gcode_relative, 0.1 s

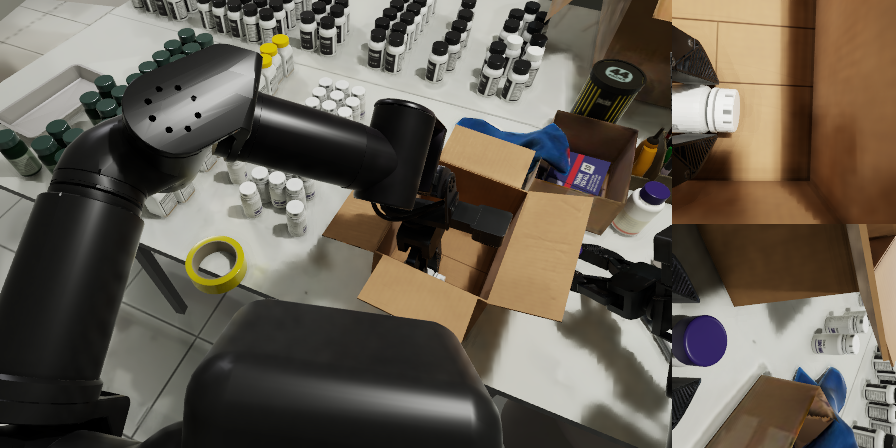R 510 -339 46, 66 55 -52, 64 -77 0, 57. L 426 -101 32, -7 -21 -97, -96 29 0, 40. Camera 25 -19 726, 57 12 -81, 20 -98 0

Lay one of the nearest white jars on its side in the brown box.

T1 G91 G1 X0.1 Y-0.2 Z-0.3 A0.0 B0.0 C0.0 S45.0
T2 G91 G1 X-0.1 Y-0.1 Z0.3 A0.0 B0.0 C0.0 S53.1
